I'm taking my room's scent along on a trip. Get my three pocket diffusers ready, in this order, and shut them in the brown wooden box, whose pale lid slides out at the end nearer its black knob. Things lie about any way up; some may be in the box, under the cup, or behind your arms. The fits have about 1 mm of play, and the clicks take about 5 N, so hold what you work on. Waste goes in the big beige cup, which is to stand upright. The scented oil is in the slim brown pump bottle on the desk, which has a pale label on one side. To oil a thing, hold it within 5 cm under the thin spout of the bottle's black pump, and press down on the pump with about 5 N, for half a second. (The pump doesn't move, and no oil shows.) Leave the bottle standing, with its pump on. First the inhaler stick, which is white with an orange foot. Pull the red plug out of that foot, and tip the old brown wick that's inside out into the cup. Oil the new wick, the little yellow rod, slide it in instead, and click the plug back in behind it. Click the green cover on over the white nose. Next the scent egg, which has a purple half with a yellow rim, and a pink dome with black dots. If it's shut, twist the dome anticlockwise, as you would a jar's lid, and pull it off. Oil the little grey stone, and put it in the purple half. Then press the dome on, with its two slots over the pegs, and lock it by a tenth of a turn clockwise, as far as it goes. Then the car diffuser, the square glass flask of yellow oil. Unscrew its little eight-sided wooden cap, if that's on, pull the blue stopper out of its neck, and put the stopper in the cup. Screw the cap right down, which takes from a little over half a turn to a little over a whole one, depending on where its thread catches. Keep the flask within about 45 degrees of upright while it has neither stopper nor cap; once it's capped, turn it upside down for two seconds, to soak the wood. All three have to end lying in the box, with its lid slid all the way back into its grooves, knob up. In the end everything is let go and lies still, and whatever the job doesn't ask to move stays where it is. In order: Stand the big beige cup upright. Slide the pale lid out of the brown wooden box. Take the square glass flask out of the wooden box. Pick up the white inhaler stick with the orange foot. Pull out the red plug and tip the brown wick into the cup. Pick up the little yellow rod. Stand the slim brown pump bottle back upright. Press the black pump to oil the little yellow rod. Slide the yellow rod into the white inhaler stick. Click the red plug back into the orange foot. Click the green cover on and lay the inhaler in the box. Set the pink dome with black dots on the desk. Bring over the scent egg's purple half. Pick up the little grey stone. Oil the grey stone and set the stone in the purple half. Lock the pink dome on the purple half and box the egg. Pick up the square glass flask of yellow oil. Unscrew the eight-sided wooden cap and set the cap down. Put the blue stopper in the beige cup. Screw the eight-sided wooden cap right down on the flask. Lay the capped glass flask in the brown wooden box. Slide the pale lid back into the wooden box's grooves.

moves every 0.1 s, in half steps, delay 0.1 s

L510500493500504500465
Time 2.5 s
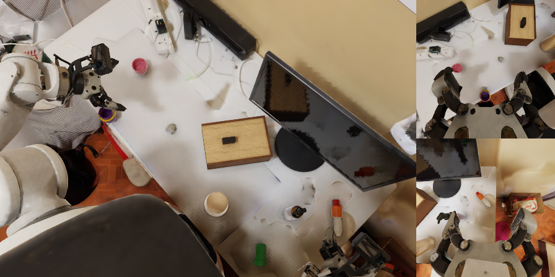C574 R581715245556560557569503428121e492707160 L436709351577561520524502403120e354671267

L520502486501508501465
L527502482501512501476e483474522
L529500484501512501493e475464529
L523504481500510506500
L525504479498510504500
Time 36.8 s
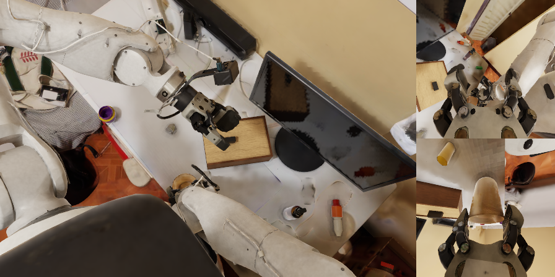C574 R475740284484594531410499456081e534628229 L507672302576530443475432431083e391612338

R501510501
R499510501
R499510501
R499508501
R500508500
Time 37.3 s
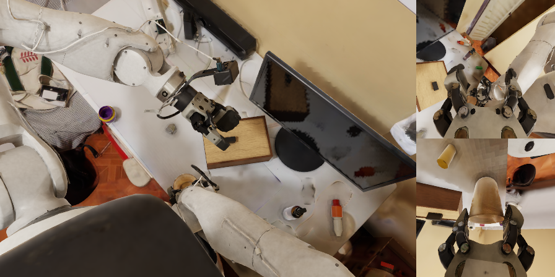C574 R475742285485594531411500455081e533629230 L507672302576530443475432431083e391612338

R500510500
R499510501
R499510501e493500507
R499510501
R503510497
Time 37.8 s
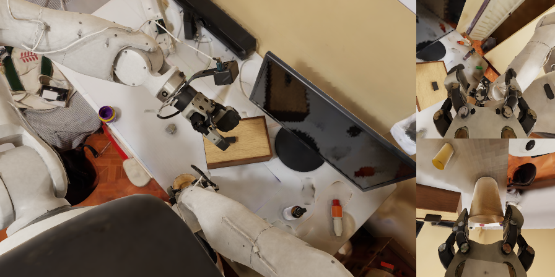C574 R475744285484594532411500455081e533630230 L507672302576530443475432431083e391612338

R503510494
R504508493
R504508493
R503508492
R504508493
R504508493
R503508492
R504508493
R503508492
R503508492
R504508493
R504508493
R503508492
R504508493497502500520 L493510498504498502460
R503508492497500500520 L487520498510496502460
R503508492497500500517 L486524494508496500465
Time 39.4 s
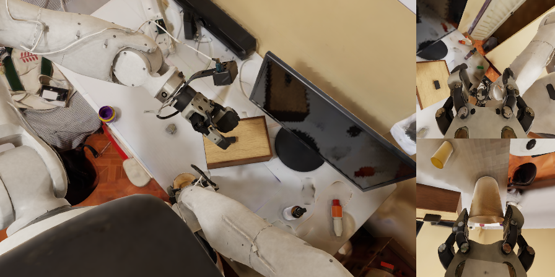C574 R475744286484593532411500455082e532630231 L506673302577531444476433429072e390612338

L489516494506496500484
L487518495506496503494
L487520495507496502500
L486524494508496500500
L486524494507496502500
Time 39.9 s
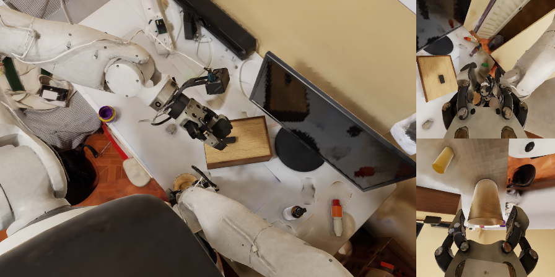C574 R475745285484594531411500455098e532630231 L503680302578537450480439423038e384616337

L486522494508496503500
L486522497510496502500
L486522494508498500500e476526492
L492512494e485520495
L493512496504498502500
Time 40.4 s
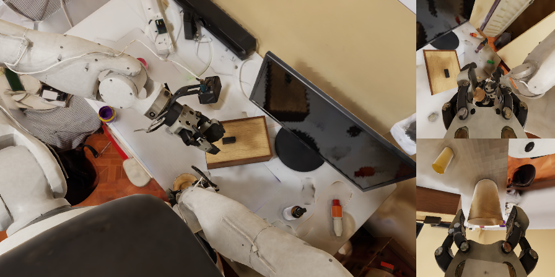C574 R475745285484594531411500455098e532630231 L499687301579542456484445418038e380621335

L490520498508496503500
L486524497508496503500
L486526497510496502500
L486526497510496502500
L487526495508496503500
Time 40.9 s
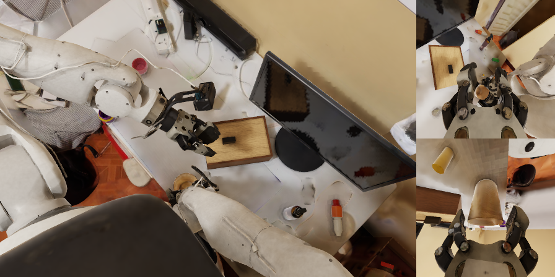C574 R475745285484594531411500455098e532630231 L496692302580547463488452413038e379620335

L489524497508498503500
R501490499 L490526498508498503500
R503480494 L492528500508496503500
R503472492 L494528500507494502500
R503472492 L496526501507496502500
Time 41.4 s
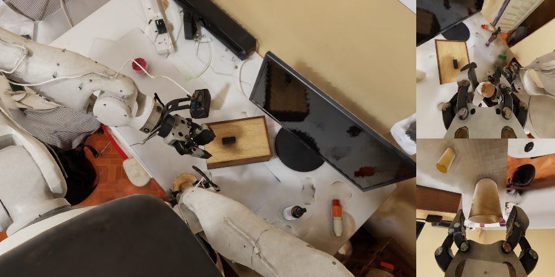C574 R475743284484594531411499455098e533629230 L494699303580552470492459409038e379622335

R504472493 L496528501508496503500
R504472493 L497528503510496502500
R503480494 L497518500506496500500
R507484499503502500460 L500518503504496502500
R511486503503502500460 L504522507507496502500
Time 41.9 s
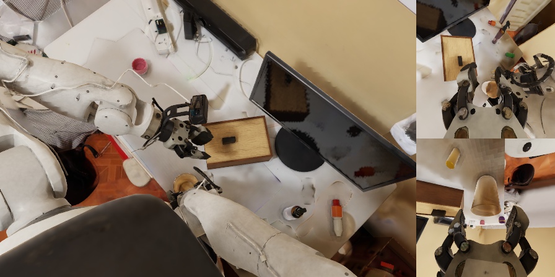C574 R477737282484594531410499455093e535624227 L493706304580556477496467406038e374632333

R514484506503502500460 L508522511506494500500
R511484506503502500460 L508522514508494500500
R513484505503502500460 L507522513510494502500
R513484505503502500460 L507524510508496503500
R510486504503502500474e499480496 L505520509507498502500
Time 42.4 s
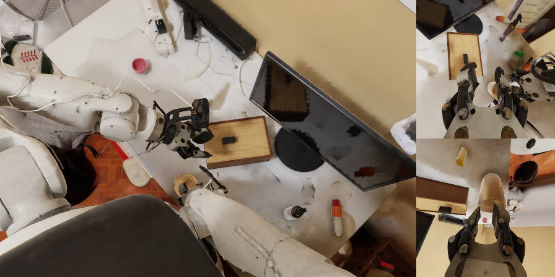C574 R480734284485593533409501458019e537622225 L494713307579559485501475403038e370647328

R513492510504502502490e497484497 L508520511507496502500
R519498515506504500500 L508522514507496502500
R525498518506506500500 L511522514508496500500
R526498519506506500500 L511524517510496502500
R524500519506504500500 L511524514507496502500
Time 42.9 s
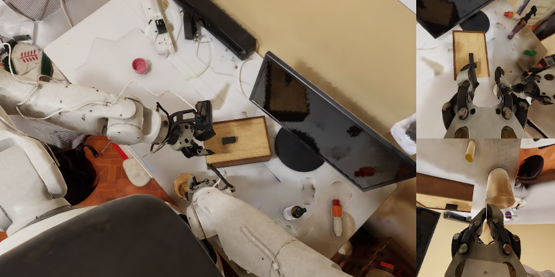C574 R484732287485591538408501461000e537620224 L496718310579561492504482402038e371656325

R524500519506504500500 L511522514507496502500
R524500519506504500500 L511522514507496502500
R517500515e497494500 L510516510506496500500
R517500515504504502500e496492501 L508518511507496502500
R521498519506506500500 L508520511507496502500
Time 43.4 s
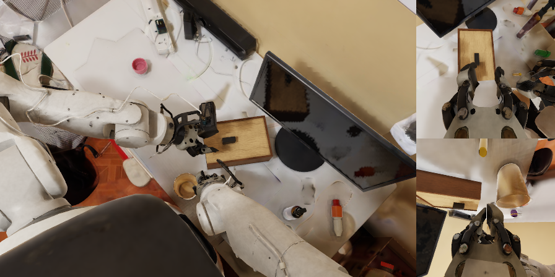C574 R489733291486590542407502464000e539620222 L498724314578563499508489401038e373662323

R525500520506506500500 L510522513507496502500
R525500520506504500500 L511522514508498503500
R525500520506504500500 L511522514508498503500
R525500520506506500500 L511522514507496502500
R524500519506506500500 L510524513507496502500e510528487
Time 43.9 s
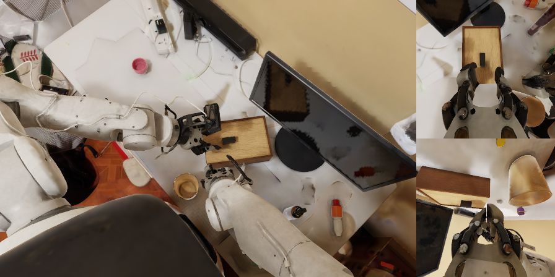C574 R495732296487588547405503468000e539621222 L500730318577564506511496401038e375668322

R521502516506504500500 L510520513507496502500
R519500517506504500500 L506510506
R521500519504504502500e497500503
R522500520504504502500e497498503
R525500520506504500500
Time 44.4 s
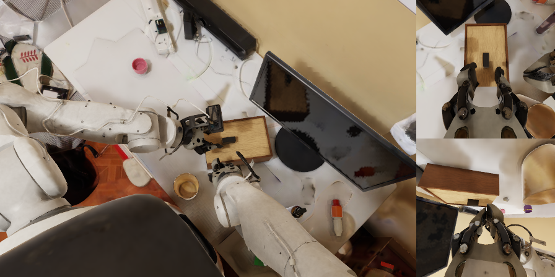C574 R501733301488585551404504472000e540622221 L502733319576565510513500401038e377672320

R525500520506506500500
R524502519506506500500
R524502519506504500500
R521500516506504500500
R522500517506506500500
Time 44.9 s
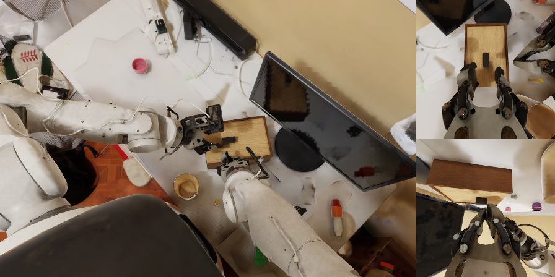C574 R507733306490583556403505476000e541624221 L502733319576564510513500401038e377672320

R521500519506504500500
R524500519506504500500
R524500519507506502500
R524502519507506502500
R524502519504504502500e496504507
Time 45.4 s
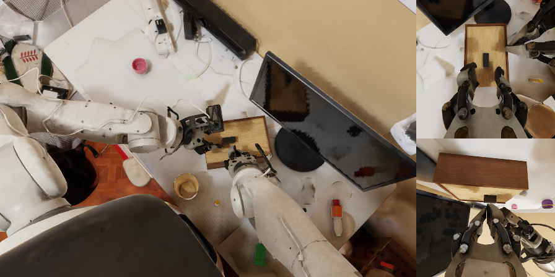C574 R512732310492580560402505481000e542626220 L502733319576564510513500401038e377672320

R524502519504504502500e496502507
R521500519504504499500
R521500519506504500500
R518500519506504500500
R522500520506506500500
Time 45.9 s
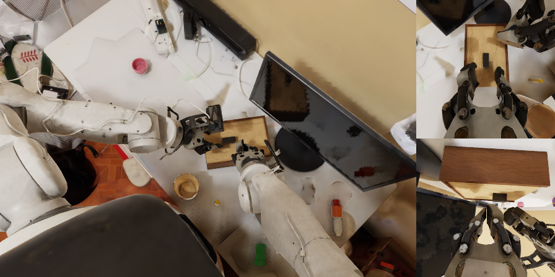C574 R518733315494577564401505485000e542628221 L502733319576564510513500401038e377672320

R522500520506506500500
R524500519506504500500
R522500520506504503500
R524500519507506502500
R521502516506506500500
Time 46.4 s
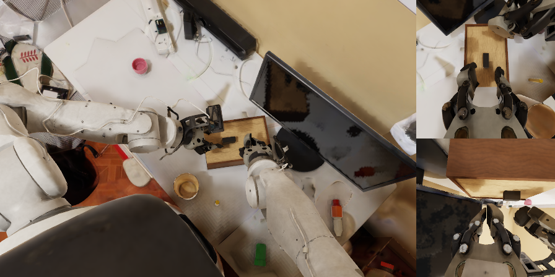C574 R524733320496573568401505489000e542631221 L502733319576564510513500401038e377672320

R517502515
R515500516504504502500
R512498516
R511500514504502502500
R512498513
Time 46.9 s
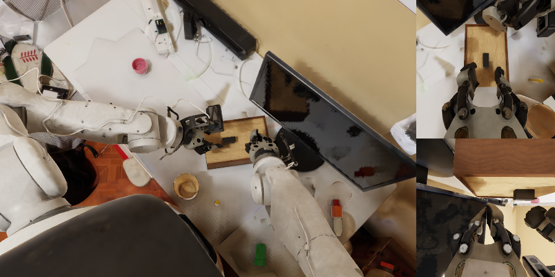C574 R528733323498571570400504493000e542634221 L502733319576564510513500401038e377672320

R510500510503502500500
R508500509
R505500509503502500500
R504498510
R504498510503502500500
